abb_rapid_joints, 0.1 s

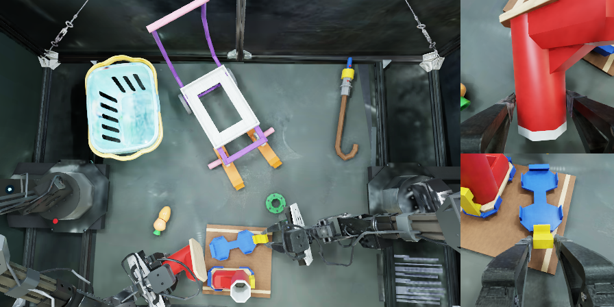R joints 16 11 60 3 -42 -2, -109 -82 49, -22 84 -50, 97 26 1, 22. L joints -51 10 38 51 48 -121, -183 173 54, 29 -51 -81, -85 -52 3, 48. Camera 3 7 866, 15 2 -99, 1 -100 -1
T_ROB_R: MoveAbsJ [15.7,11.3,59.6,2.9,-42.2,-2.1], vmax, fine, tool0;
T_ROB_R: g_MoveTo 21.8;
T_ROB_L: MoveAbsJ [-51.0,9.5,38.5,50.6,47.5,-120.9], vmax, fine, tool0;
T_ROB_L: g_MoveTo 47.6;

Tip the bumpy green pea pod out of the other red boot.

T_ROB_R: g_MoveTo 0.0;
T_ROB_L: MoveAbsJ [-56.6,13.8,40.8,63.7,53.7,-135.6], vmax, fine, tool0;
T_ROB_L: g_MoveTo 3.2;
